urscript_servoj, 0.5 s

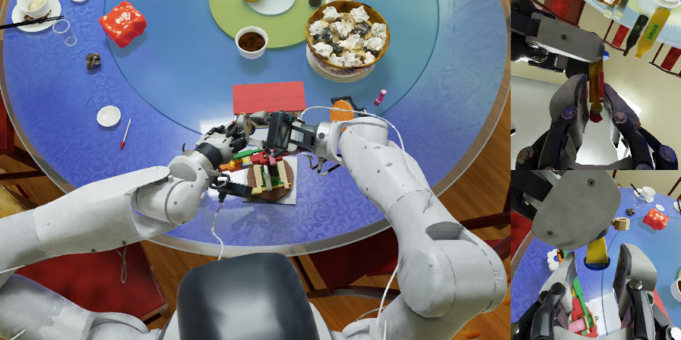R joints -113 84 97 -102 15 -38 -52, 451 -1 354, 24 95 -21, 94 -18 27, 40. L joints -51 -45 24 -125 101 -37 -9, 448 18 386, 78 -50 -39, 32 84 -44, 14. Camera 58 -22 1139, 36 1 -93, 1 -100 -1
servoj([-1.9662, 1.4685, 1.6872, -1.7845, 0.2543, -0.6647, -0.9013]) # right
rq_move(175) # right
servoj([-0.8963, -0.7780, 0.4175, -2.1834, 1.7704, -0.6445, -0.1613]) # left
rq_move(228) # left

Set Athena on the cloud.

servoj([-1.9162, 1.3936, 1.6329, -1.8098, 0.1566, -0.7013, -0.9305]) # right
rq_move(173) # right
rq_move(255) # left
